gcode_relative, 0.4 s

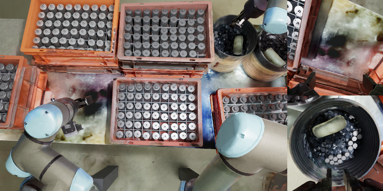R 775 -356 241, 11 17 -98, -82 57 0, 23. L 404 296 264, 33 12 -94, -33 94 0, 88. Camera 268 11 1013, 22 3 -97, 2 -100 -2

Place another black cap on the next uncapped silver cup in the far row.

T1 G91 G1 X10.3 Y-0.1 Z-82.1 A0.5 B-0.2 C0.5 S23.2
T2 G91 G1 X0.0 Y0.0 Z0.0 A0.0 B0.0 C0.0 S87.1
